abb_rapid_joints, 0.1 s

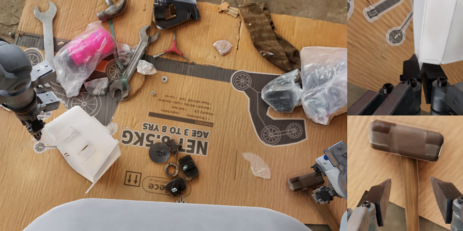R joints -81 75 46 94 -61 -41 -77, 223 -382 70, -1 2 -100, 53 -85 -3, 46. L joints -24 -52 127 -78 -88 34 21, 324 363 118, -28 4 -96, -71 -68 18, 4. Camera 92 -1 1211, 27 1 -96, 5 -100 0
T_ROB_R: MoveAbsJ [-80.9,75.1,46.3,94.5,-60.7,-41.4,-77.3], vmax, fine, tool0;
T_ROB_R: g_MoveTo 46.5;
T_ROB_L: MoveAbsJ [-24.5,-52.3,126.7,-77.6,-87.8,34.0,20.7], vmax, fine, tool0;
T_ROB_L: g_MoveTo 3.7;

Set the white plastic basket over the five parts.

T_ROB_R: g_MoveTo 47.2;
T_ROB_L: MoveAbsJ [-30.4,-47.3,127.2,-86.4,-85.3,29.6,17.5], vmax, fine, tool0;
T_ROB_L: g_MoveTo 0.0;
